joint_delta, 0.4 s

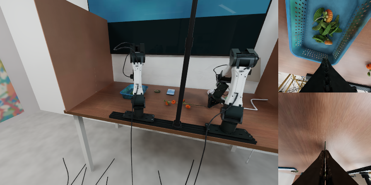R joints -9 109 63 -50 -18 74, 302 -245 21, -4 31 -95, -99 -11 1, 1. L joints 19 111 93 -73 -3 4, 339 374 130, -2 4 -100, 25 -97 -4, 0. Camera -597 77 459, 89 25 -38, 27 -96 0

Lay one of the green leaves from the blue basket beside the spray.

R500500500500500500499 L501506498501525517500
